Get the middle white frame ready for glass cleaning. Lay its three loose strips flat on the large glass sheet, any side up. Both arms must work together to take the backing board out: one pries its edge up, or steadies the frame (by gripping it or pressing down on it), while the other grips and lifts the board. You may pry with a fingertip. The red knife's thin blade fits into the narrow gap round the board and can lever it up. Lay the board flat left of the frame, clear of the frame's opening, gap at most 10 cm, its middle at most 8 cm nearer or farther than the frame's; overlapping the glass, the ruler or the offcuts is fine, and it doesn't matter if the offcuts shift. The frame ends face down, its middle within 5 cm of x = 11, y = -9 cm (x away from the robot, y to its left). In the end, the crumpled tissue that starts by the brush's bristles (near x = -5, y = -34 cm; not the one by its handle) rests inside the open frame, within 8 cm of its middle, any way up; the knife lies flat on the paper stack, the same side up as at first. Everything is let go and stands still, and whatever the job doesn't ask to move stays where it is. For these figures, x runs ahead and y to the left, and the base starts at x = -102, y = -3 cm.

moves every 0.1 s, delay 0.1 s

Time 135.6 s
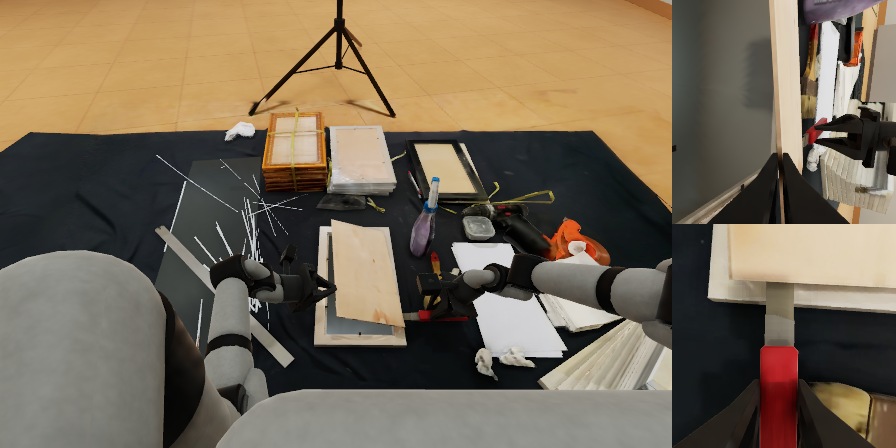C546 R557676348453588497493500600023e593567290 L502664358582546533547412506003e470604271

R496501499 L500493499502500499500
R497501499 L498488499504500499497
R498501499 L499491499503501498497e492503494
R498502499 L496496497e489501496
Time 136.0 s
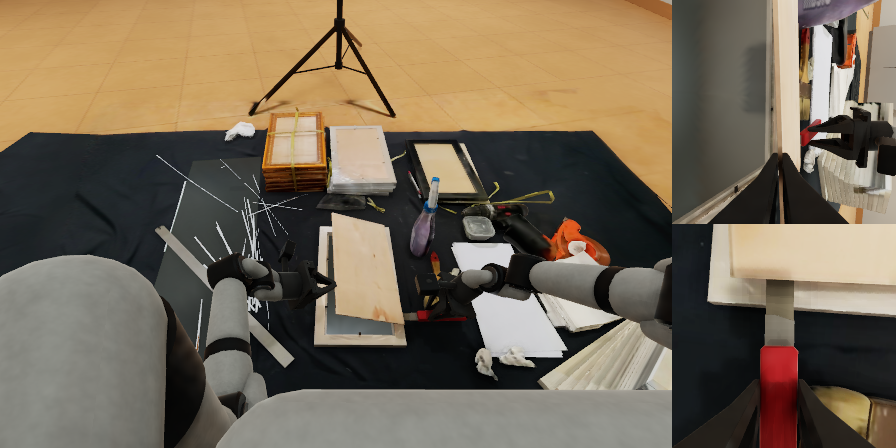C546 R557676348454589496493500600023e592567290 L502660358583544535546411503003e469604269

R498501500 L493499498501500500497
R498502499 L491496500
L493495501
L493497499501500499497
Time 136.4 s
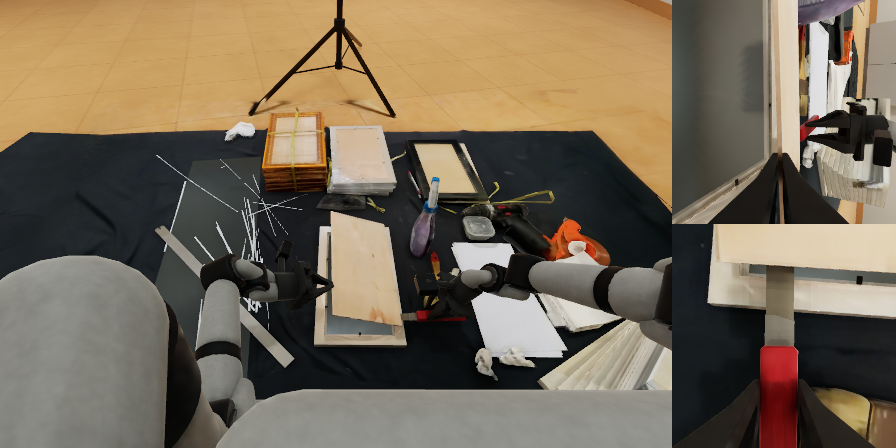C546 R557676348454588496492500600023e592567290 L500659357583544534546411501003e466605268

L491497499502500499497
L493496499
L497497500
L499498501
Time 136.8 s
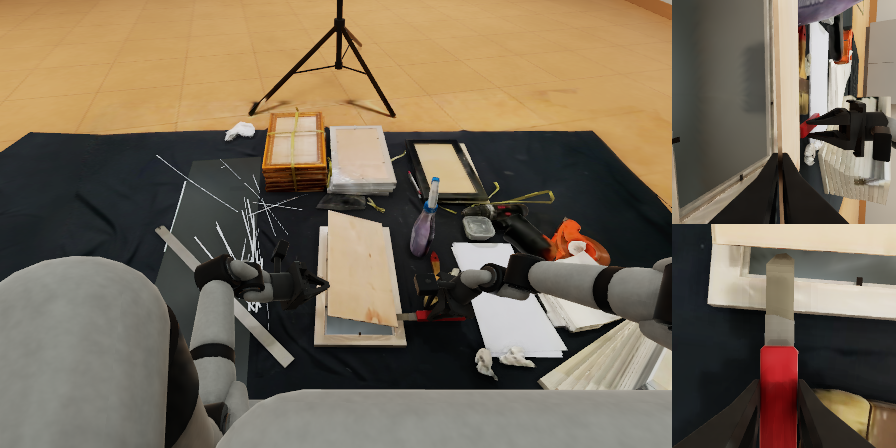C546 R556676348454588496492500600023e592567290 L498659356583544534547412500003e465605267

L499498501
L499498501
L499498501
hold
hold
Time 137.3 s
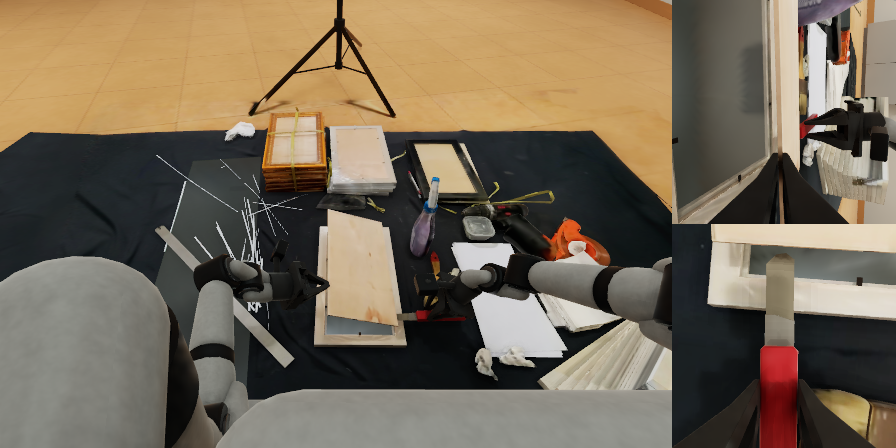C546 R556676348454588496492500600023e592567290 L498658357584543535546411499003e465605267

hold
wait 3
R508499500 L492501499
R515497500 L483502499
R515488502501508501490 L472504499500499502497
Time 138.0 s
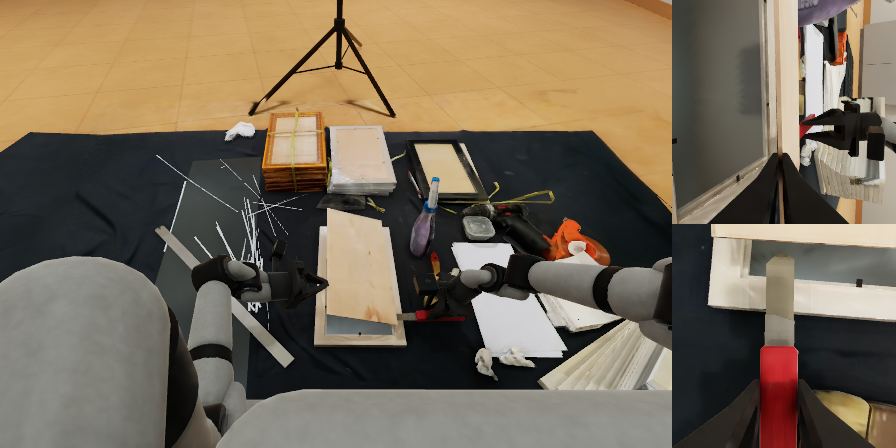C546 R556676348453588496491500600023e593567290 L496658356584541535545410499003e463604267

R514482502501517501490 L468504500
R517478507503520501490 L465502501
R518480509503519501490 L463501500500499502497
R523484510502520501490 L460501500500498503497
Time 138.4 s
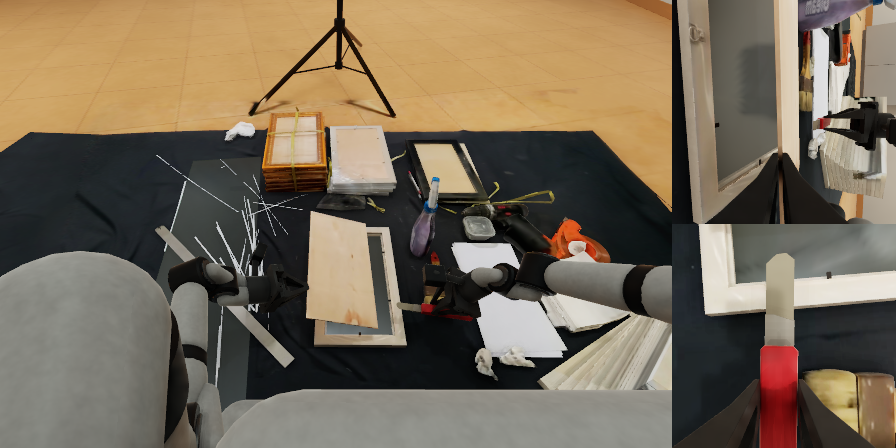C546 R559669349451587508512498599023e599562286 L484659355583543535546411500003e456603266

R524487509502520502490 L461502499500498502497
R525490510502520502490 L462502500500498502497
R525492510502519501490 L461502500500498502497
R525496510502520501490 L461501500501498502497
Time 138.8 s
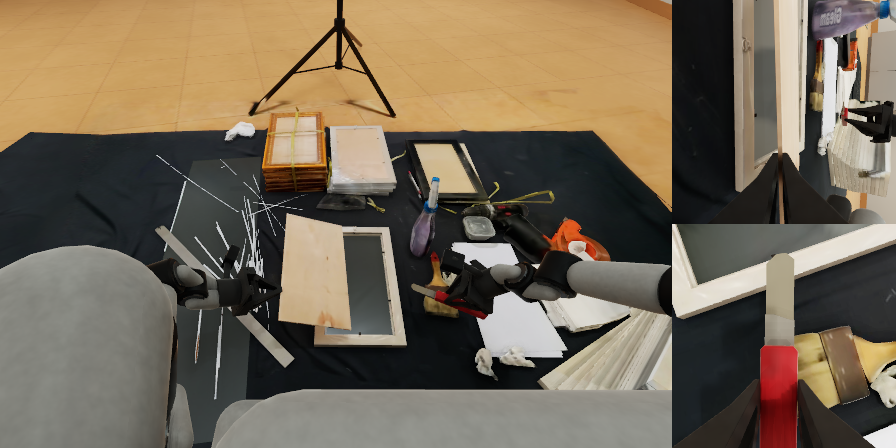C546 R567665352452585523538497592023e605558283 L470660354582544537547412502003e449599267

R525496511502520502490 L460501500501498502497
R525499510502520502490 L460502500500498502497
R525501509502520502490 L460502500500498503497
R524503508502520502490 L465506501500499503497
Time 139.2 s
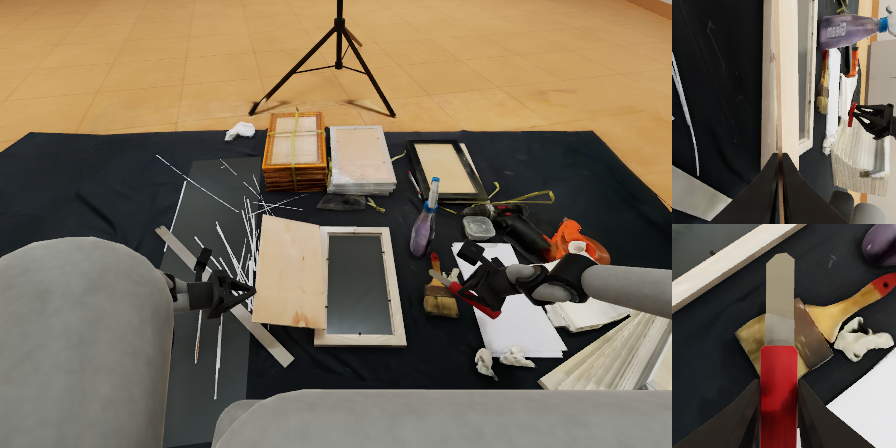C546 R576663357458583538562496578023e607558280 L455660353580544540547412503003e442594269

R524504508502519502490 L469512501500500503497
R524506508501519502490 L479518500
R525508509501520502490 L487520502
R526510509502521502490 L495519503
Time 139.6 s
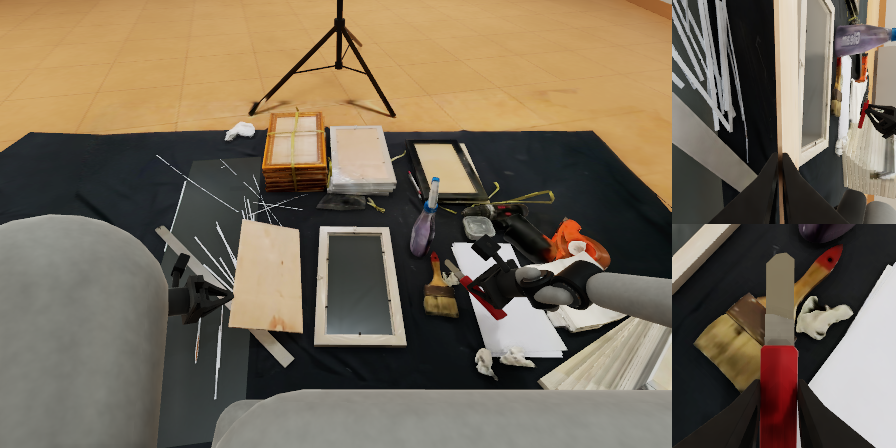C546 R584664361467580550581496559023e608561278 L442666352578547542549413504003e438588276

R523512507502520502490e502521493 L505513506
R519517506501519502490 L505512506
R518519504501520502490 L503513500500500502497
R511514501500512501490 L504508499
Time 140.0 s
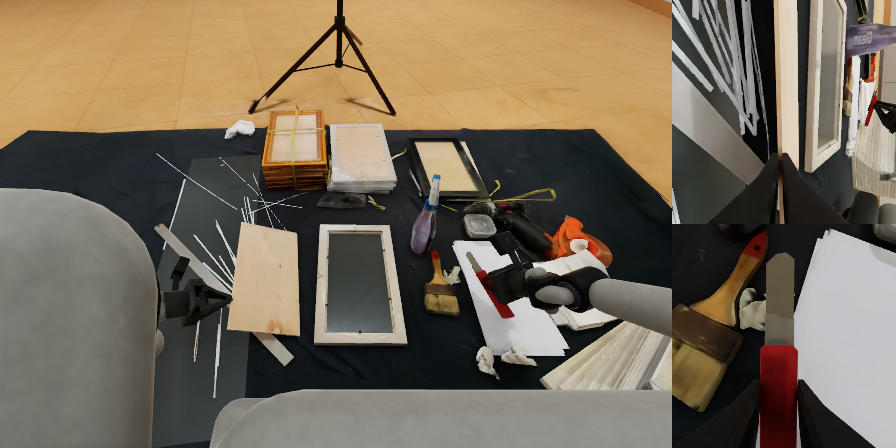C546 R593667366482578560594497533023e606566277 L441670354578547541550414503003e440583286

R501506500500504501490 L502506499e507504503
R502501502 L499504499e506503503
R504499502 L500504499e506503503
R504499502 L500504499e506503502
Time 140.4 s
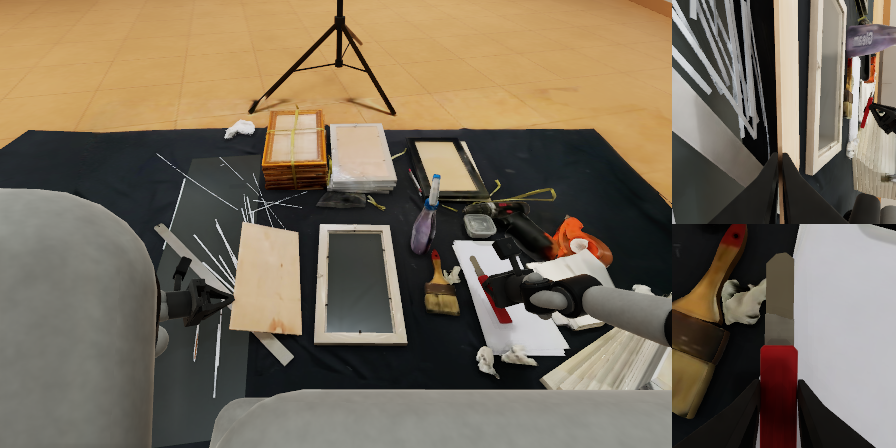C546 R593670365485578560596498527023e605568277 L441670355578547542550414503003e441584286

R503499502 L500504499e505503502
R503499502 L500504498e505502502
R502500501 L500503498
hold
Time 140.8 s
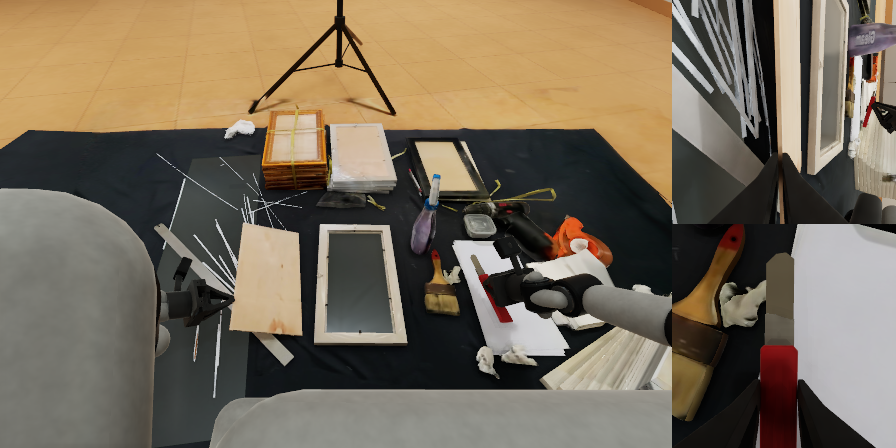C546 R594669365485578561596498526023e604569277 L441671355578547541551414503003e441584286

L500502499
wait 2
R506509502501507501490 L504503501500501499497
R512516505501515502490 L508505501
R508525503501516503490 L513504501500501498514
R500531500500512503490 L516502501500501498508
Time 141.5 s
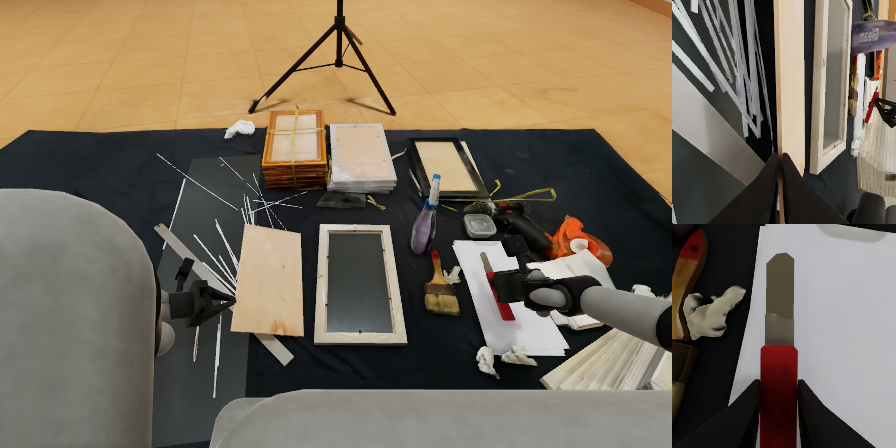C546 R599672368494577564599498512023e602572278 L443672355578548540552414503004e442584287

R496528499500506502490 L513502501500500498514
R494522498 L511502500500500499507
R493515496 L502503499500499502512
R492509494 L494503499500499505509
